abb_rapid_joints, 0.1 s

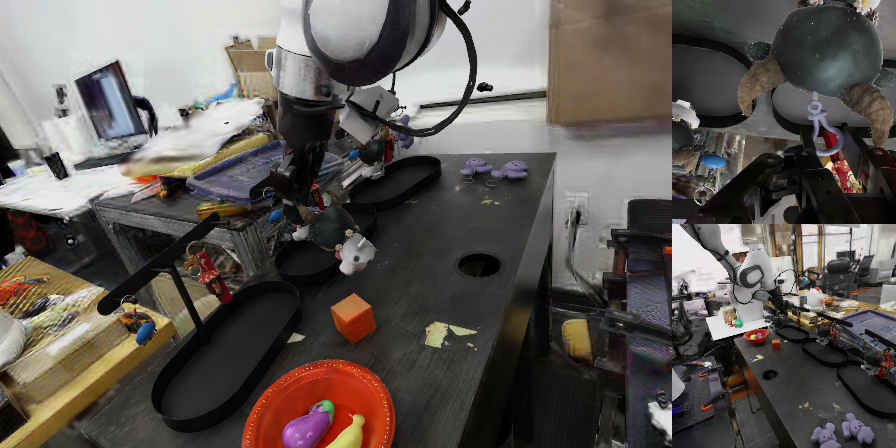R joints 31 13 -17 -131 12 167 -8, 612 141 214, 38 9 -92, -18 98 3, 28. Camera 243 539 449, 54 -70 -46, -84 -50 -22
MoveAbsJ [30.8,13.1,-16.8,-131.1,12.4,167.2,-7.5], vmax, fine, tool0;
g_MoveTo 27.6;

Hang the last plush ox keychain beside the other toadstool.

MoveAbsJ [29.5,13.6,-12.2,-132.3,15.0,176.6,-11.3], vmax, fine, tool0;
g_MoveTo 0.1;
